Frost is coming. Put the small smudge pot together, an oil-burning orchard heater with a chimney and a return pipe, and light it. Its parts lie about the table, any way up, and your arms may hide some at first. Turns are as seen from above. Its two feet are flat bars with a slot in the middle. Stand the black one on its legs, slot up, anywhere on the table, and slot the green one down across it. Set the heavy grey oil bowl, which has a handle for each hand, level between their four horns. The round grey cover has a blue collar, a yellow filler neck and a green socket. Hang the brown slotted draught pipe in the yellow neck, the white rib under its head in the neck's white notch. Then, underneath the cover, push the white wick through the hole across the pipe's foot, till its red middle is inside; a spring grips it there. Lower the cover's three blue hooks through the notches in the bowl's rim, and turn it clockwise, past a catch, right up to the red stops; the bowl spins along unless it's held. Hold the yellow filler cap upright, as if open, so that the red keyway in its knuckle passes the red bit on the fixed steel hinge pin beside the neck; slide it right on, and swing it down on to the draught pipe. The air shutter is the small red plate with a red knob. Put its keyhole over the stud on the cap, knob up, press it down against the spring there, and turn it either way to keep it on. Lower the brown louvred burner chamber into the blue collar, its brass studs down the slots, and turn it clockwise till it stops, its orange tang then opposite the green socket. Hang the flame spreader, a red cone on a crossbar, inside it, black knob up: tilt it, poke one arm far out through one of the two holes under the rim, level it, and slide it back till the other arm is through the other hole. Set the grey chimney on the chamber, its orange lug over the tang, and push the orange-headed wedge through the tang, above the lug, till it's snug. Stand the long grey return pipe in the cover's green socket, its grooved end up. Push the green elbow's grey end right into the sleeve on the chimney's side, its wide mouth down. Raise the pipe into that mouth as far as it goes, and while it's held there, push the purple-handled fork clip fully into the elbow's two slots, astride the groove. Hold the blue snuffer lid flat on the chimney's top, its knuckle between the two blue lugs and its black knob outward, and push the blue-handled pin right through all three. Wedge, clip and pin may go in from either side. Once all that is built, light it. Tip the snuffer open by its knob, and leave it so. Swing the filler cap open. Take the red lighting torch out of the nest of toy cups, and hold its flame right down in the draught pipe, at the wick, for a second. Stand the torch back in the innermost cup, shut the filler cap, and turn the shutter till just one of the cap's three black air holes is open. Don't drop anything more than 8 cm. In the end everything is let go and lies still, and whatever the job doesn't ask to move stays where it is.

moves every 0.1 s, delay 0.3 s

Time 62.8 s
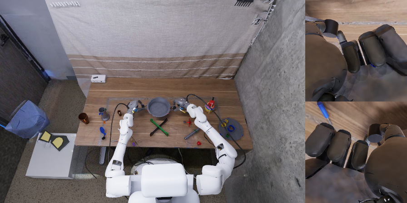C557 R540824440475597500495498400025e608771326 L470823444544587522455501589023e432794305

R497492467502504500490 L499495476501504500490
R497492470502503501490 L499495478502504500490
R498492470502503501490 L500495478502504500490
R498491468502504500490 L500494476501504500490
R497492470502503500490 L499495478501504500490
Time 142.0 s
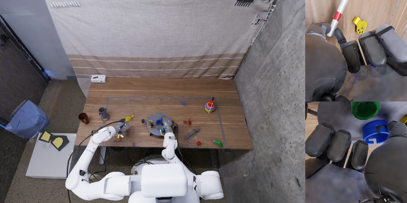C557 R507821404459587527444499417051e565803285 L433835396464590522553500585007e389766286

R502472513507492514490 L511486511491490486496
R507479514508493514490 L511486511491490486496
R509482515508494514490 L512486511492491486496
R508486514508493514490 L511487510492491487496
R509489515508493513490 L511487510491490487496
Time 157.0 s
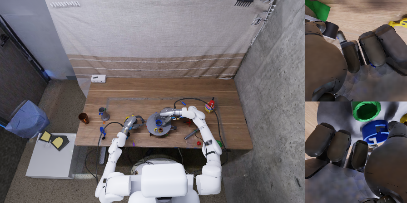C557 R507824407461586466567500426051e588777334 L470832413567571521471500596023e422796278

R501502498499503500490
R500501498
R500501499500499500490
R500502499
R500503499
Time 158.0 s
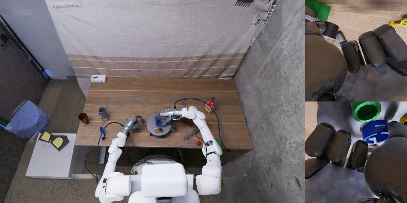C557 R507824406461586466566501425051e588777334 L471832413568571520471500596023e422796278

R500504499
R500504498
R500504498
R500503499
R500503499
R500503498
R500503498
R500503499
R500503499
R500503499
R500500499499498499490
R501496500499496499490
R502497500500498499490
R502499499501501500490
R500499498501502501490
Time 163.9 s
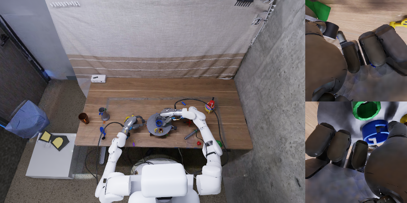C557 R507825406461586466566500425051e588777333 L471832413568571520472500596022e422796278

hold
hold
hold
R501500501500502500490
R501500501500504500490
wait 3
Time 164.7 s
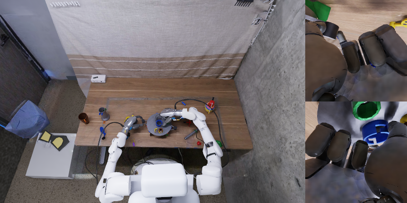C557 R508825406460586467564500423051e589778332 L471832413568571520471500596022e422796278

hold
R500500499500504500490
R500500499500508500490
R501500498500510500490
R501500498500511500490
R501500498500511500490
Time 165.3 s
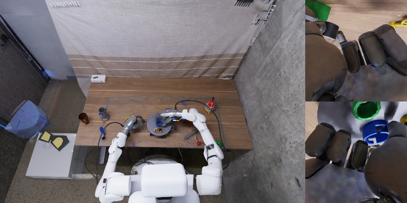C557 R507825406458586469560500420051e591781328 L471832413568571520471500596022e422796278

R501500498500510500490
R501500498500510500490
R501500498500510500490
R500500498500511500490
R500500499500511500490
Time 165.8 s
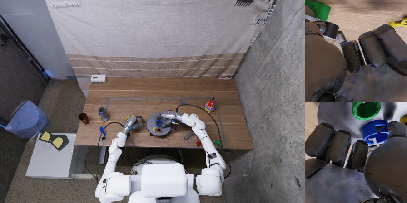C557 R508825406454586478544500410051e594788315 L471832413568571520471500596022e422796278

R500500498499510501490
R500500498499509501490
R500500499500505500490
hold
R502500502
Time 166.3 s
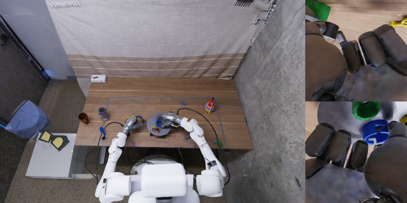C557 R507825405450586486528500404051e593793305 L471832413568571520471500596022e422796278

R502500502
R502500502
R502500502
R502500502
R502500502
R502500502
R502500501
R502500501
R501500502
hold
R501500501500500500531 L500500500500500500530
R501500501500500500531 L500500500500500500530
R501500501500500500524 L500500500500500500521
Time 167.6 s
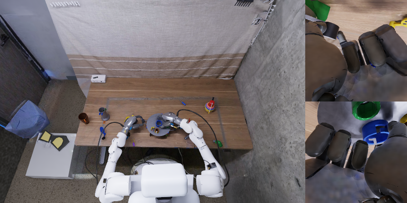C557 R507825405450586487525500403051e593794302 L471832413568571520471500596021e422796278

R495500495500498500505 L500503499
R495501495 L500503499
R497501496 L500503499
R498500497 L500502499
R499500498
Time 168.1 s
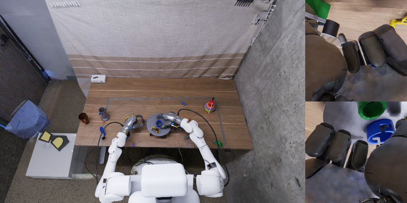C557 R508825406450586488524500403075e593794303 L471831413568570521471499596045e422796278

hold
R507489501 L491491497
R514477503 L482481495
R523470506501502500496 L476481500498498505496
R527470506501504500500 L478487505495495510500
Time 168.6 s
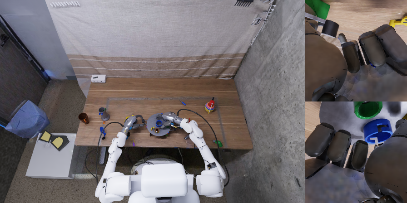C557 R508824405450586487525500403075e593794303 L471831413568571520471500596045e421795278

R519482504500503499500 L488491505497497507500
R522488500500505499492 L495494506497497506500
R530489497499508499493 L495501508495496509500
R537488497499510499500 L498498510495496510500
R537488497500510499496 L500498510495496510495
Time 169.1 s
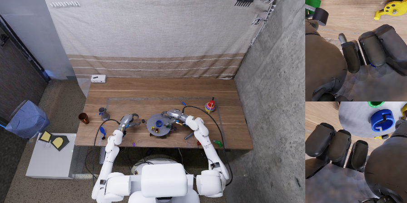C557 R517813406450586488522499402072e598792302 L462826413560578518467503594044e418794277

R537488497500510499495 L500498510495496509495
R537488496499509499500 L500498510496497509500
R537488496499509499500 L499499511496497510500
R537488497499510498500 L500500511495496510500
R536488496499510498500e512493484 L501499511495496509500
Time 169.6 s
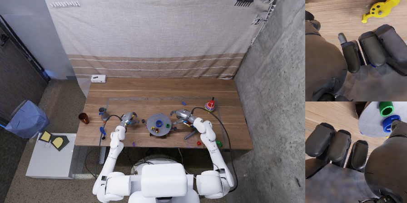C557 R534808405450587495506497400061e603791293 L459828417544589513458507591039e418794283

R537487497500510499500e513492484 L501499512495497509500
R537488497500509499500 L500499512495496510500
R537489496500509498500 L499500512495496510500
R537488496499510498500 L501500511495497509500
R537488496499510499500 L501501512494496509500
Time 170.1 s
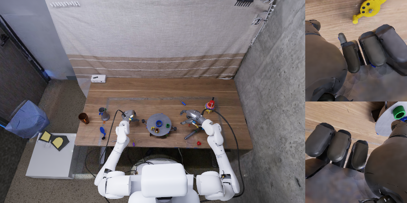C557 R552803403452588501490495401061e608788285 L457830421526596506450509586039e419793294

R536488497500509499500 L500501512495496509500
R523492498500506499500 L502499509498498506500
R509496500 L500501510496497508500
R502499500 L497504512492495513500
L499503517491494515500
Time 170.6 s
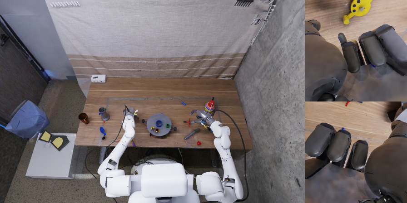C557 R569798402454589507475494403061e611787280 L455832426510599497442508581039e423789308

L499501519492494515500
L501499512496497508500
L500499511496497507500
L496502510495496509500
L499501511495496509500
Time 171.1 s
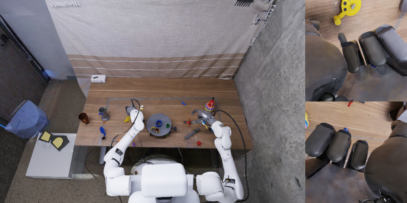C557 R570797402454589507474494404061e611786279 L453834431490598484433506574039e432784324

L500499507497498506500
L500499506498498505500
L498501507497498506500
L499501508496497507500
L498500508496497507500
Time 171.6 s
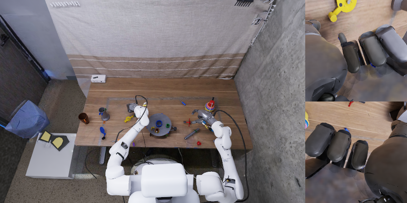C557 R570797402455589507473494404061e611786279 L452836435479595475429502570039e441778333

L499499507497498505500
L499498504499499503500
L500498502
hold
hold
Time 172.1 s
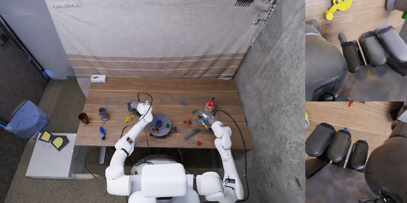C557 R570797402455589507473494404061e611786279 L451837437471590468425500567039e449773339

L500499502
hold
hold
hold
hold
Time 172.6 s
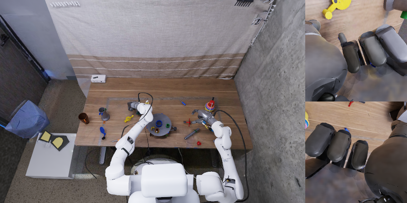C557 R570797402455589507473494404061e611786279 L451837438471590468425499566039e450773339

L497509496500500500494
L494518492500500499494
L492523489499500499495
L491521490
L493516493
L495514494
L496509496500500500472
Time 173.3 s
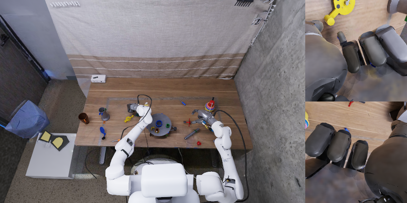C557 R570797402455589507473494404061e611786279 L449842436471590469426499567030e449775337

L497505497500499500472
L498502498500499500492
L498502498499500500492
L499502498499500500493
L499494498
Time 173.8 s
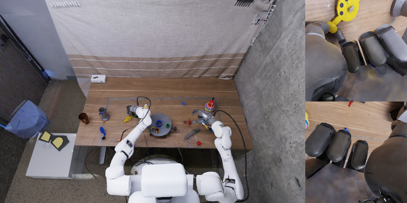C557 R570797402455589507473494404061e611786279 L448846434471591469426499567010e448777335

L499487498
L499481501
L500478503
L500485504
L500493503
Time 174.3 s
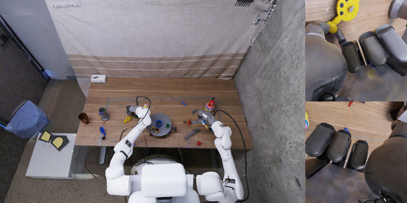C557 R570797402455589507473494404061e611786279 L448843433472590467425501566010e447777335

L500498501
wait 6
L495477494502503494493
L491455488503506489493
L486443487505506486493
L488443485505506486493
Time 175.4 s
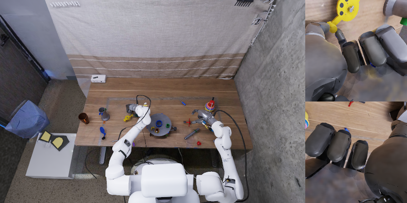C557 R570797402455589507473494404061e611786279 L448838433472591468426501568010e442776335

L487443485505507486493
L485441486506507488493e449479482
L488443485506507485493
L488449483506507484493
L490460482506507484493
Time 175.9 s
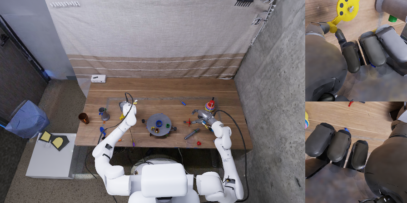C557 R570797402455589507473494404061e611786279 L443812425492597476437513576010e414771326

L492471481506507483493e467490461
L496483479505508483493e472495457
L494489480505507485493
L500496479505507483493
L502499479504507482493
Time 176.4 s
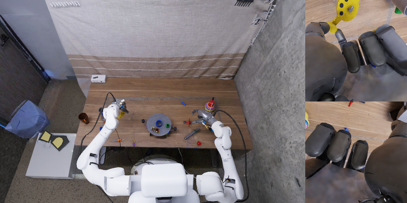C557 R570797402455589507473494404061e611786279 L442791416519597485455522586010e398767310

L505502479504507483493
L507503480504506483493
L512506479503507482493
L514507479503507482493
L517509480504507482493
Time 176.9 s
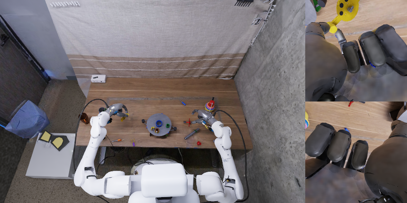C557 R570797402455589507473494404061e611786279 L446788406544589489476523594010e396774292

L521510480504507482493
L524513480503507482493
L526514481503507482493e516514485
L517511488501504488493e509507491
L518513488501504490493
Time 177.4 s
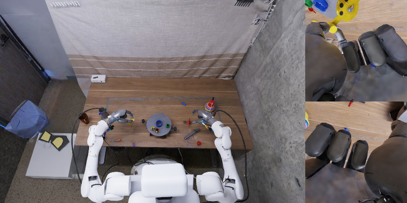C557 R570797402455589507473494404061e611786279 L456791396568572488498518598010e405785280

L525511486503506487493
L524512486501506488493
L524513488501505489493
L526512488502505488493
L526512488502505488493
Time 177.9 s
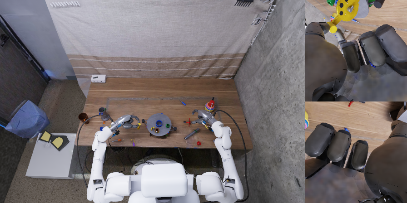C557 R570797402455589507473494404061e611786279 L468795390581557484512512599010e412790276

L516507494501503493493
L513505496501502494493
L512503495501502493493
L513505494500502494493
L511505496501502495493
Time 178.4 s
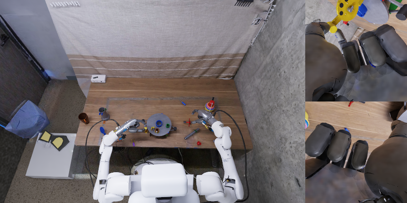C557 R570797402455589507473494404061e611786279 L479800385587544479521505598010e419794277

L509503497501502496493
L507502498500501496493
L506501498500501496493
L506502498500501496493
L506502498501501497493
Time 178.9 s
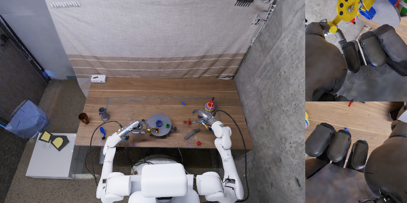C557 R570797402455589507473494404061e611786279 L484803382589538477525501597010e423796278

L505502498
L502500500
L501500501
hold
hold
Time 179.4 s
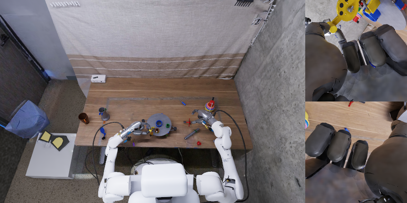C557 R570797402455589507473494404061e611786279 L487804381590535475527499596010e424797279

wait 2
Le487495502
Le473488504
L500502497e467484506
L501502497e467481508
Le465478511
Le464475514
L498503499e464472517
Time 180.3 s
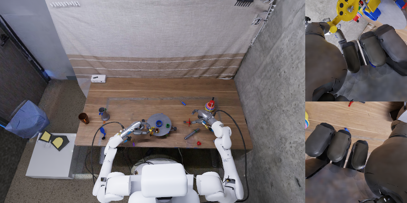C557 R570797402455589507473494404061e611786279 L487803381591534476526499597010e417793281

L497503499e465469519
L496504500e467467521
L495504500e470466523
L494503500e472465525
L493503501e475464527
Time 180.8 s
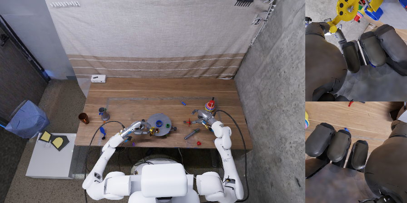C557 R570797402455589507473494404061e611786279 L488803381591534475527498596010e404784286

L491503501e478463529
L490503502e483468526
L490502502
L491502502
L493501502e494487510
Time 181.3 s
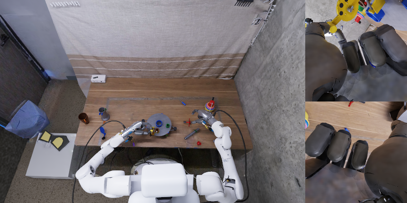C557 R570797402455589507473494404061e611786279 L489803381590534474528498596010e396773295

L495500502e495489510
L497500501
L498500501
L498500501
hold
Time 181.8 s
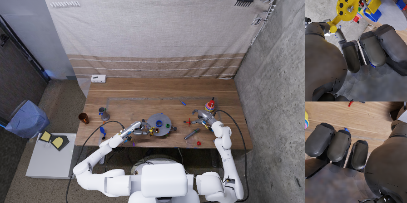C557 R570797402455589507473494404061e611786279 L487804381591534475527499596010e393768298

hold
hold
hold
hold
L499499502498496498493
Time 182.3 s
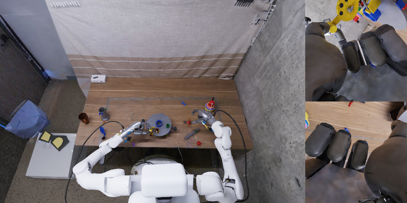C557 R570797402455589507473494404061e611786279 L487804381591534475526499596010e392768298

L498497504496492497493
L500500502497495498493
L502500501
L502500503
L502500504
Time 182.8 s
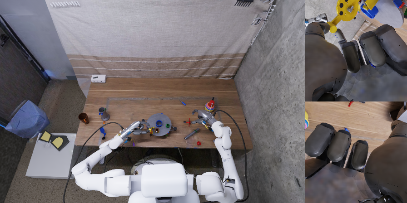C557 R570797402455589507473494404061e611786279 L486803383593531481520501598010e392767297

L502500505
L502499504
L501500504
L501500505
L501500504
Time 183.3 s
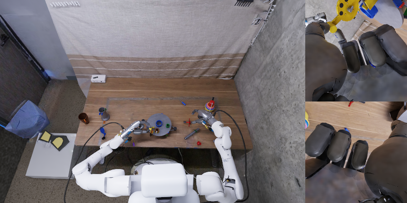C557 R570797402455589507473494404061e611786279 L487803384593531481520502598010e392768297

hold
hold
hold
hold
hold
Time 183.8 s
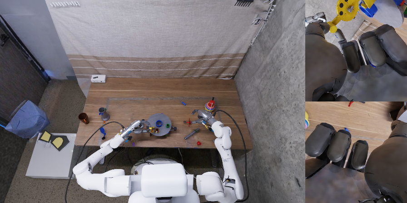C557 R570797402455589507473494404061e611786279 L487803385593531481520502598010e393768298

L501499503
L503499506
L502500505
L502500505
L502500506
L502499505
L502500504
L502500505
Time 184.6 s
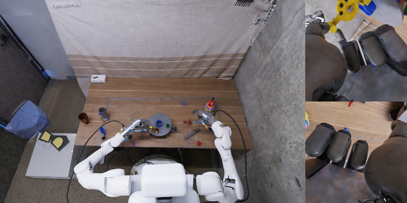C557 R570797402455589507473494404061e611786279 L488803388593531481519502598010e394769299

L502500504
L501500503
hold
hold
hold
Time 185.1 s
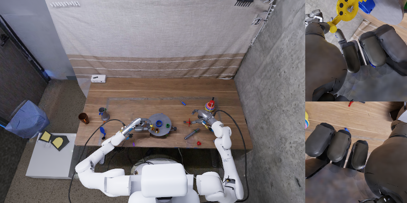C557 R570797402455589507473494404061e611786279 L488803390593531481520502598010e395770301

hold
L506499498502500508493
L511498496504500516493
L513498494506500519493
L513499494506500519493
L513500494505500519493
L513501494505501519493
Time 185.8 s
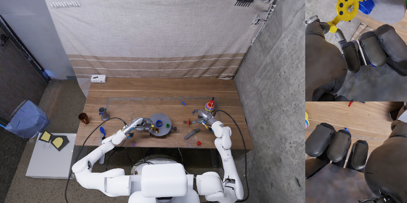C557 R570797402455589507473494404061e611786279 L492803390588544482519501598010e391765300

L513503494506501519493
L513503494506501519493
L513504494506501519493
L513505495506500519493
L512506495505500519493e506510506
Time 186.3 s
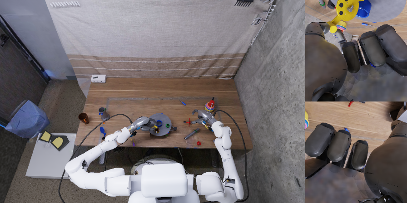C557 R570797402455589507473494404061e611786279 L499803388568572488519499598010e387756300

L512507495505500519493e510515509
L511508496505500518493
L511509495505500518493
L511510495505500518493
L511511495505500518493
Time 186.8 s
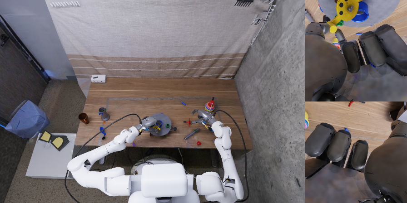C557 R570797402455589507473494404061e611786279 L505807386539592496520496598010e390759304

L511512495505500518493
L510512496504500518493
L507508496502501511493
L506507497502501509493
L505509497503500511493
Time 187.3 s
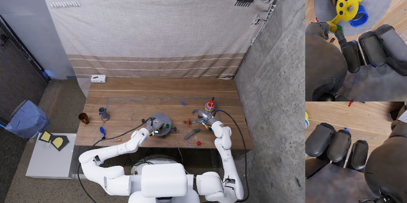C557 R570797402455589507473494404061e611786279 L510812385506600505521494598010e399767315

L506509497503500511493
L504506497502501506493
L503506497501501506493
L502507498502501509493
L503508498503501510493
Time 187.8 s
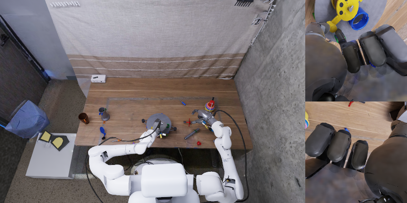C557 R570797402455589507473494404061e611786279 L512815384488599509522494597010e409770324

L503508498503500509493
L503505498501500505521
L502502499500501502521
L500501499500501501513
hold
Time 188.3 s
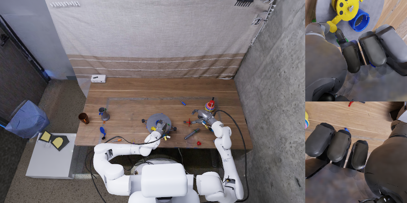C557 R570797402455589507473494404061e611786279 L513818384474596513523493597011e415771328

hold
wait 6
R502505495502492497493 L504487498
R504511489504485495493 L508473496
R510515488504485494492 L510461500501499496509
R510515489503486494495 L508458504501497493509
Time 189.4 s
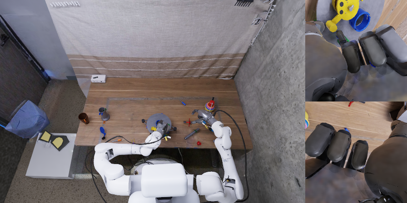C557 R570797401455589507476495403059e611786279 L513819383472595513524494597025e416771329

R508511493502489496500 L505467504500497494505
R507509494502490496500 L503467505500496493513e500486511
R506509493503489496500 L500464506499495491512e497483511
R506509492504488496500 L499460509500495491506
R507511491504487495493 L492462510500494489511
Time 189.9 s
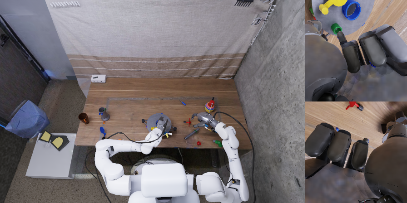C557 R572803396461592502501502400047e616782277 L515804383478597511520494598037e418767333

R507512491503486495493 L486464511499492487510
R505509493502489496500 L486473509499493490505e483486498
R505510493503489496500 L480483509499494490505e475489488
R504511491504486496500 L470488510499493488500
R505510493502489496500 L471492509500493490500
